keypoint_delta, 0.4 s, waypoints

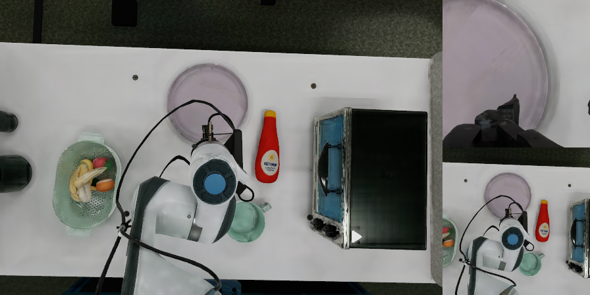R -15 827 40, -2 98 18, 6 18 -98, 65. Camera 935, 3 100 4, 100 -3 0

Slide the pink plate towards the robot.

R503558512504506469501494526
